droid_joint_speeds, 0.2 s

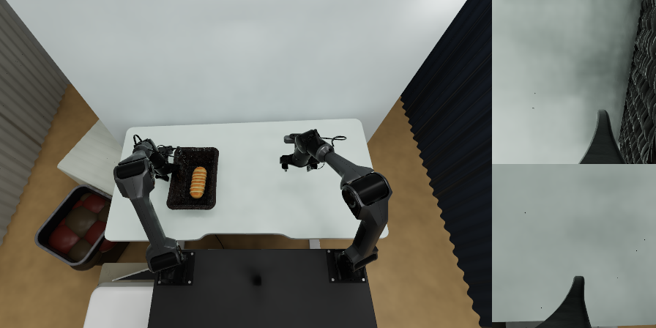R joints 23 107 -74 -1 58 24, 342 -151 202, 5 -1 -100, -2 -100 1, 78. L joints 15 127 -79 -13 55 24, 365 365 81, -7 -23 -97, -1 -97 23, 50. Camera -145 36 1144, 47 1 -88, -1 -100 -1

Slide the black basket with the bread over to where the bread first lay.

[0.00, 0.00, 0.00, 0.00, 0.00, 0.00, 0.21, 0.01, 0.01, -0.01, -0.01, -0.01, 0.00, 0.50]
